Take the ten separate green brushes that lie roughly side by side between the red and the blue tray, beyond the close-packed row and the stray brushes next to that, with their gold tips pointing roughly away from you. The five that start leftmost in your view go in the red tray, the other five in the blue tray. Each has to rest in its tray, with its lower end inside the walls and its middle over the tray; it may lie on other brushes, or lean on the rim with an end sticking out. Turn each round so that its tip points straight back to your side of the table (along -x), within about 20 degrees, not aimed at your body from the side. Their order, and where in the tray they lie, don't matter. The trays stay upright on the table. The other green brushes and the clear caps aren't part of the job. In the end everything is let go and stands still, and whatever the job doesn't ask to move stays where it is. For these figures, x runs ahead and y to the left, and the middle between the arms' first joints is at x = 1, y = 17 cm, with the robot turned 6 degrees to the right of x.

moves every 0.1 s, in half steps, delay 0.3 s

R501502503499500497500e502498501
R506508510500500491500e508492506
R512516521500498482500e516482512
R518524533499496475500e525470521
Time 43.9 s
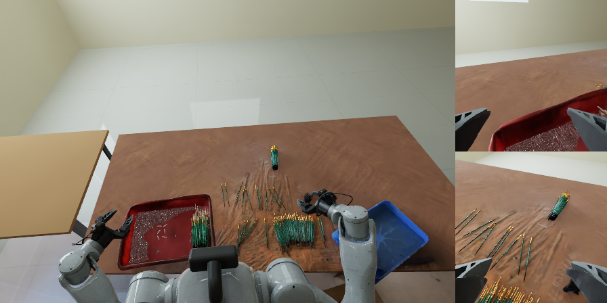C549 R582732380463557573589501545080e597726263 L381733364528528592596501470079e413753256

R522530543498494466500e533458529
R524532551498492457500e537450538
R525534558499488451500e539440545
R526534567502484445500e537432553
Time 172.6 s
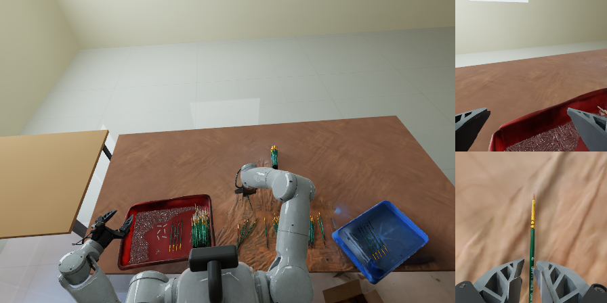C549 R521786412496599516597500524015e552669352 L381733364528528592596501470079e413753256

R500502500502500501485
R501502498500500500494
hold
hold
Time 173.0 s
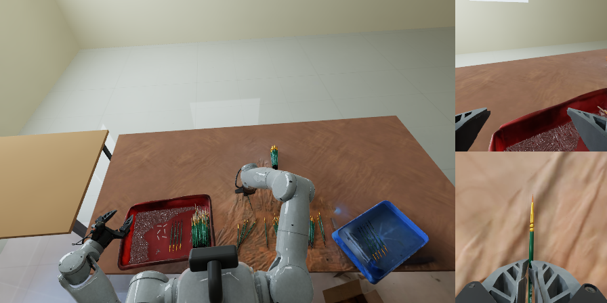C549 R521787413496598517597500524004e552669352 L381733364528528592596501470079e413753256

hold
R501472498
R501444498
R494422504502484501497
R489420504502466501497
R484420497502462501497
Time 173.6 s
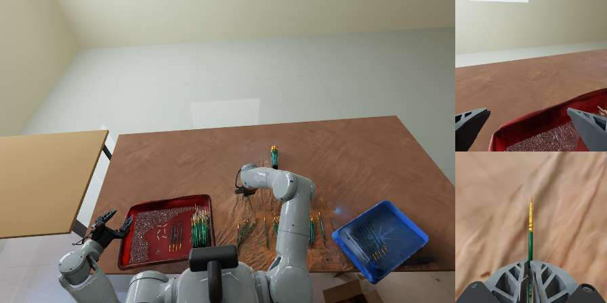C549 R521782411496599516597500524004e553666351 L381733364528528592596501470079e413753256

R479420492502462501497
R472420489502460501497
R469420490504460502497
R470420488503462504497
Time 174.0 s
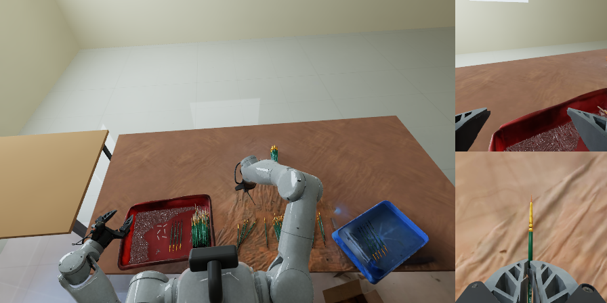C549 R518768410492599514587500549004e555658347 L381733364528528592596501470079e413753256

R471422486501462503497e484450473
R470422488502460501497e473448472
R474420490504460497497
R473422487503462499497
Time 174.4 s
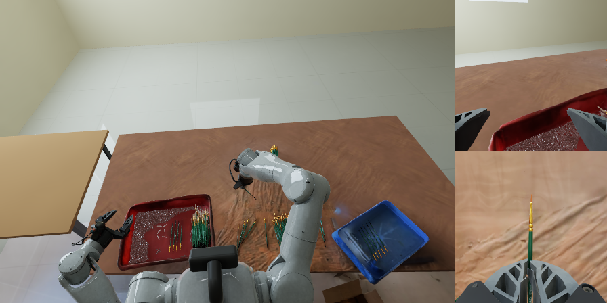C549 R512753406486598511570502571004e556650342 L381733364528528592596501470079e413753256

R470422488502460501497
R481450498504476502497e480472482
R491478505504494502497e484484488
R504496502
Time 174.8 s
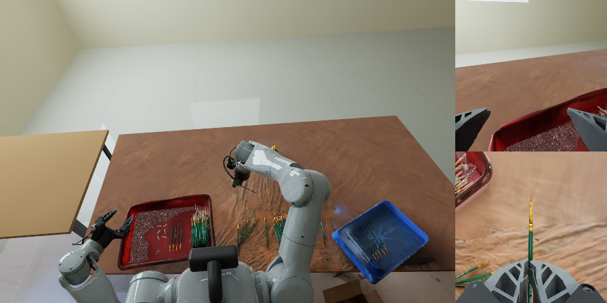C549 R507739402485599506546501589004e553643338 L381733364528528592596501470079e413753256

hold
hold
hold
hold
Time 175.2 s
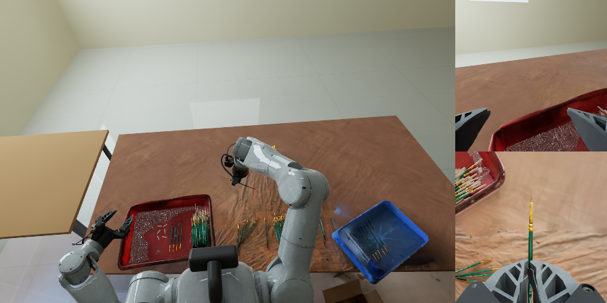C549 R506736403484598508543500590004e549640337 L381733364528528592596501470079e413753256

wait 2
R489504499503494499497e493500501
R463514498507476494497e479504508
R425530491511454490497e457510517
R382548473513434491497e438518524
R351562450514416493497e424524524
R330570420511404496497e416532522
R320574388505400498497e411538520
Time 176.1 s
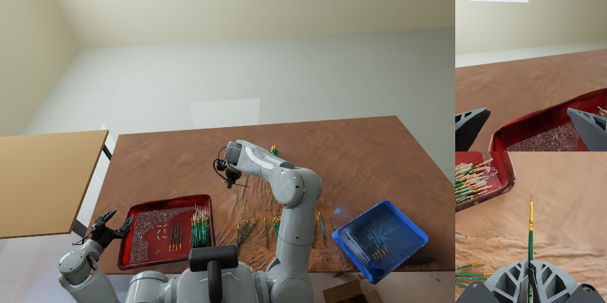C549 R489742401486598512507489599004e540643339 L381733364528528592596501470079e413753256

R324574362501400503497e413542516
R343568346497406505497e421542509
R374556350497418507497e434538504
R410540373495436506497e449530500
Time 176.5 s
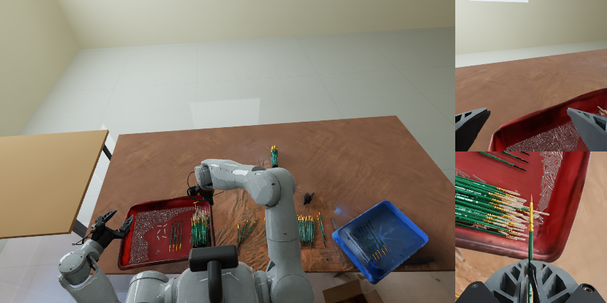C549 R455756379480598505441484579004e525649342 L381733364528528592596501470079e413753256

R449524416496462505497e469520501
R479510466497486501497e487510500
R494502490
hold
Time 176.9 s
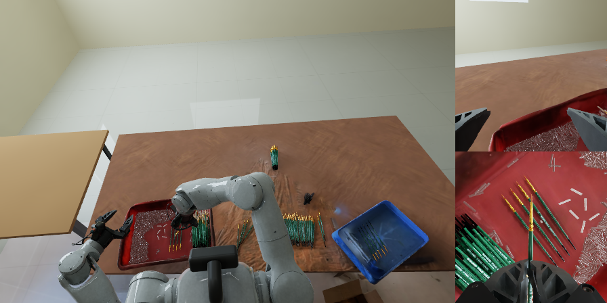C549 R440763358477597495417483553004e516653342 L381733364528528592596501470079e413753256

hold
hold
hold
hold
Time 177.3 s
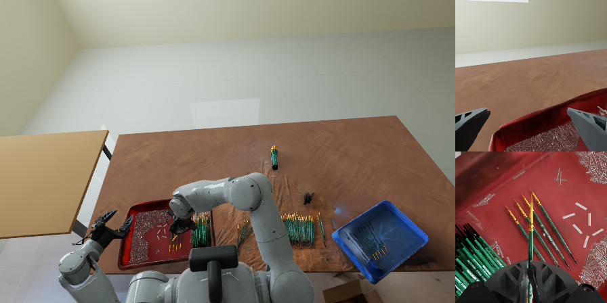C549 R439763357476597493415483549004e515655343 L381733364528528592596501470079e413753256

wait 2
R499512502502484501497
R500524500502466501497
R504532500498462499497
R504532502498462499497
R503532504501462498497e497538516
R503530499501462498497e499540517
R498518495497478501497
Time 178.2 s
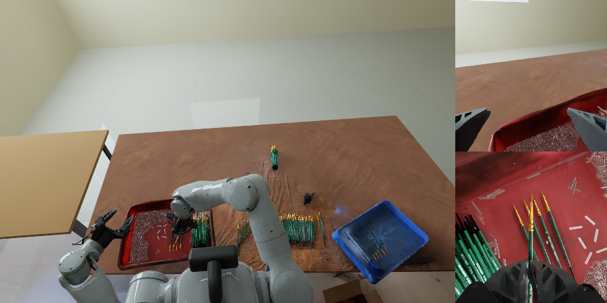C549 R439769357479597488404483524004e513659344 L381733364528528592596501470079e413753256

R500516500497480501497
R502520501500472500497
R502520501501476498497
R501518498500478500497
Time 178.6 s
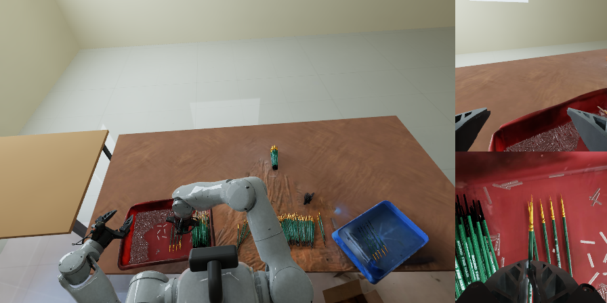C549 R439772357481597484402482507004e512664346 L381733364528528592596501470079e413753256

R502518501500478500497e498526508
R504520502500478500497e498528508
R499514497497484501497
R500512500500494500497
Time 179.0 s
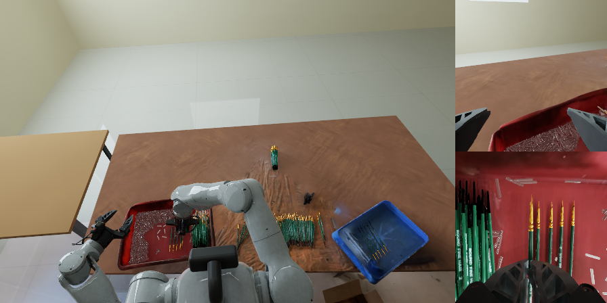C549 R439776357486597482402483489004e510667346 L381733364528528592596501470079e413753256

R502512501
R502512501
R502512501
R502512501
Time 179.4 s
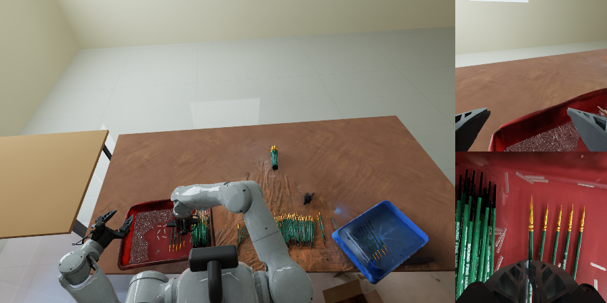C549 R439778357486597480403483482004e510671347 L381733364528528592596501470079e413753256

R502510501
R502510501
R501510503
R502510501
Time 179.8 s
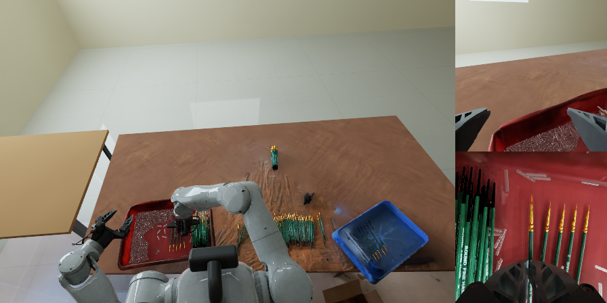C549 R439780356486597480403483482004e509672347 L381733364528528592596501470079e413753256

R502510501
R502512501
R502512501
R502510501
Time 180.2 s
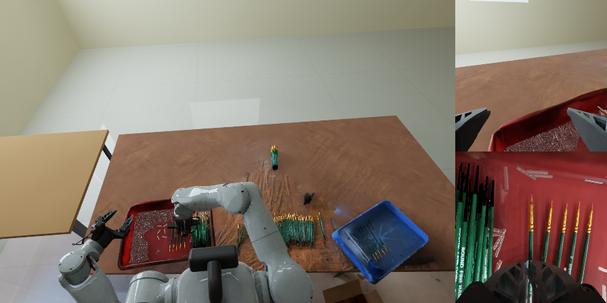C549 R439782356486597480403483482004e509673347 L381733364528528592596501470079e413753256

R502510501
R501506503
R502504501
hold
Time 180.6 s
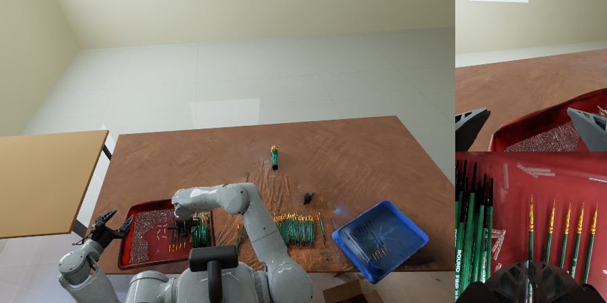C549 R439784356486597480403483482004e508674347 L381733364528528592596501470079e413753256

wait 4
R502500501500500500514
R502500501500500500513
R502500501498500499510
hold
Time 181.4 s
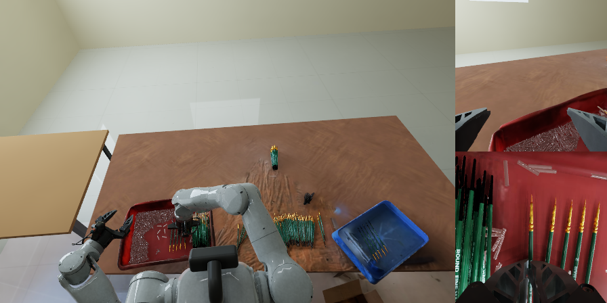C549 R439784357486597480403483482010e508674348 L381733364528528592596501470079e413753256

hold
hold
R500464500
R500430500
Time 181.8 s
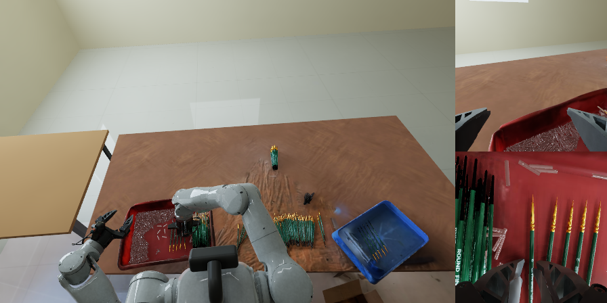C549 R439784357487597480403483482015e509674347 L381733364528528592596501470079e413753256

R496408505501500503540
R496406505504500502540
R498408504502498501540
R496408503502498501531
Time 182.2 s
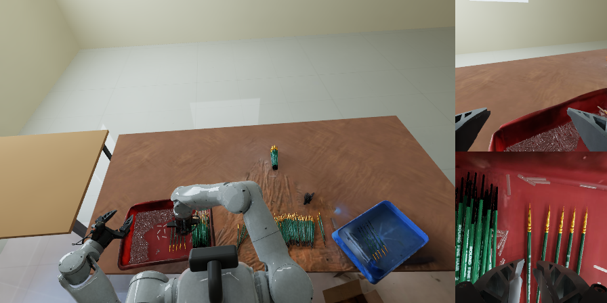C549 R439772356487597479403483483038e511667346 L381733364528528592596501470079e413753256

R497408505502500501519
R496406503501500503507e528466493
R496442505e521484499
R495478502
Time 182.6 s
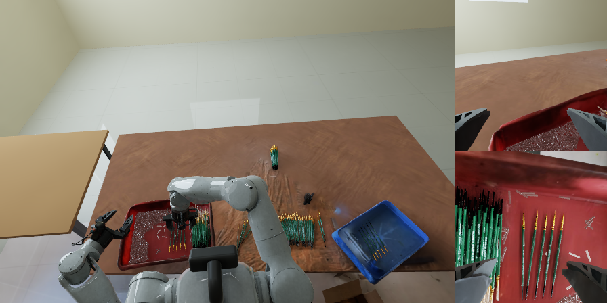C549 R439756356487597479403484482077e514659345 L381733364528528592596501470079e413753256

hold
hold
hold
hold
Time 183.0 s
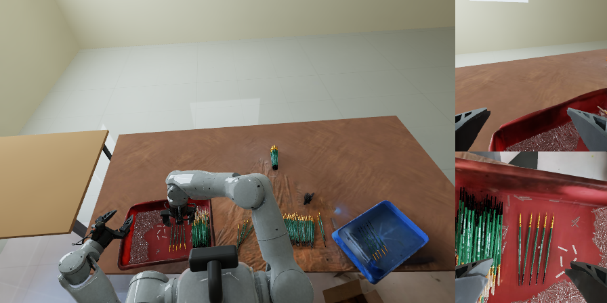C549 R439749357486597480403483482078e517656344 L381733364528528592596501470079e413753256

hold
hold
hold
hold
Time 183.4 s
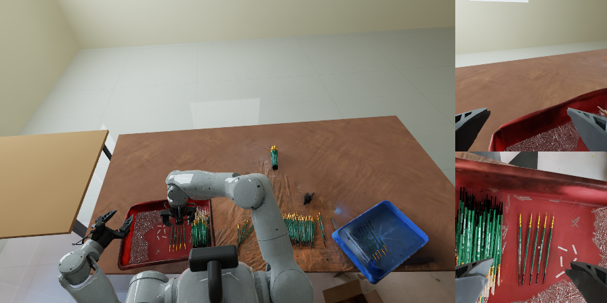C549 R439749357486597480403483482078e517656344 L381733364528528592596501470079e413753256

hold
hold
hold
hold
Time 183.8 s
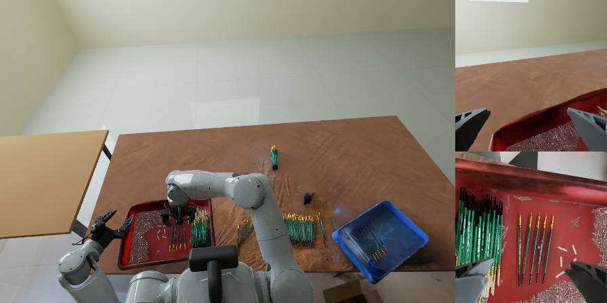C549 R439749357486597480403483482078e517656344 L381733364528528592596501470079e413753256

done
